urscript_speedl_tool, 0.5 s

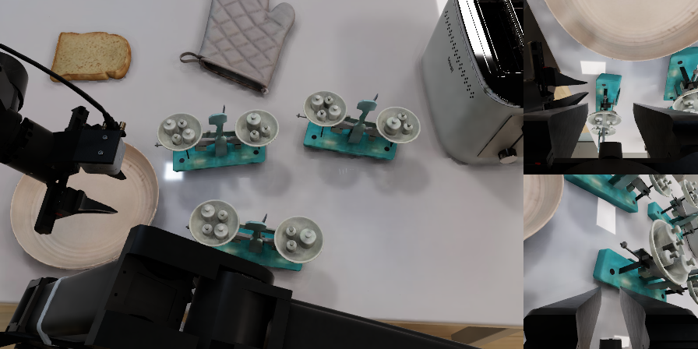R -98 662 210, 50 54 67, 75 -67 -2, 19. L -193 564 275, 57 82 -5, 8 1 100, 49. Camera 711, 1 88 47, 100 -1 0

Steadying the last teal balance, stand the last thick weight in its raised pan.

halt
